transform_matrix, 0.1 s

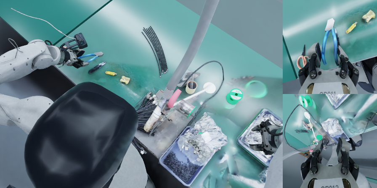R 438 -303 273, 14 29 -95, -66 -69 -31, 44. L 323 476 75, 65 -16 -74, -31 -95 -8, 53. Camera 17 -169 1094, 31 28 -91, 67 -74 0
right matrix: 0.739 -0.659 0.142 0.438 -0.668 -0.687 0.286 -0.303 -0.091 -0.306 -0.948 0.273; gripper: 0.044
left matrix: 0.687 -0.315 0.655 0.323 -0.283 -0.946 -0.158 0.476 0.669 -0.077 -0.739 0.075; gripper: 0.053

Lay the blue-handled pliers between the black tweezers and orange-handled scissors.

right matrix: 0.739 -0.659 0.142 0.438 -0.668 -0.688 0.285 -0.303 -0.090 -0.305 -0.948 0.273; gripper: 0.045
left matrix: 0.709 -0.233 0.666 0.320 -0.223 -0.970 -0.101 0.503 0.669 -0.076 -0.739 0.058; gripper: 0.047
